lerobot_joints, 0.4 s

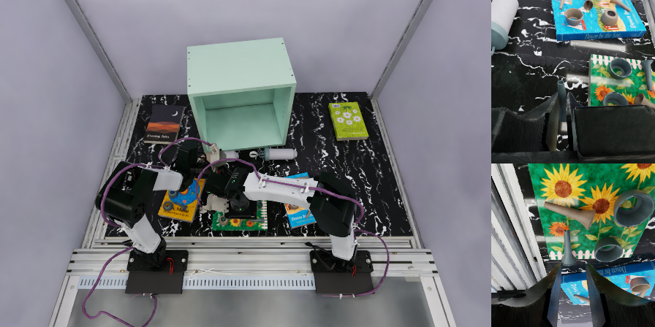R joints 66 110 84 -63 1 -24, 144 -9 79, 3 2 -100, 100 0 3, 27. L joints -20 99 36 30 62 23, 280 49 83, 7 -97 -24, -99 -9 10, 9. Camera -170 -14 957, 51 3 -86, 1 -100 -2
{"right_j1.pos": 66.2, "right_j2.pos": 109.7, "right_j3.pos": 83.7, "right_j4.pos": -62.6, "right_j5.pos": 0.8, "right_j6.pos": -24.4, "right_grip.pos": 31, "left_j1.pos": -20.5, "left_j2.pos": 98.7, "left_j3.pos": 36.0, "left_j4.pos": 30.2, "left_j5.pos": 62.3, "left_j6.pos": 23.1, "left_grip.pos": 11}

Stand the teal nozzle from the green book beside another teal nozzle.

{"right_j1.pos": 65.9, "right_j2.pos": 109.9, "right_j3.pos": 82.0, "right_j4.pos": -62.9, "right_j5.pos": -0.2, "right_j6.pos": -24.3, "right_grip.pos": 31, "left_j1.pos": -19.9, "left_j2.pos": 103.6, "left_j3.pos": 34.3, "left_j4.pos": 43.2, "left_j5.pos": 67.8, "left_j6.pos": 23.4, "left_grip.pos": 3}
